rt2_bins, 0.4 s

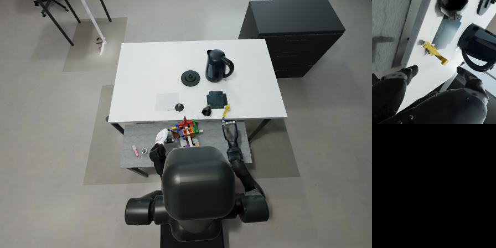R 464 -215 123, 81 -12 -57, 56 41 71, 57, tips -1 91 169, -5 167 181, -10 98 117, -31 99 119, -48 100 120. L 419 112 41, 12 -60 -79, 98 22 -2, 38, tips -7 107 159, -6 170 168, 8 110 110, 33 113 109, 41 114 111. Camera 40 24 1092, 40 1 -92, -2 -100 -2

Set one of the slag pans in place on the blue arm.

0 132 122 126 135 130 120 72 128 128 128 128 128 128 128 128 128 128 128 128 128 128 128 128 127 128 128 128 128 255 128 128 128 128 128 128 128 128 128 128 128 128 128 128 128
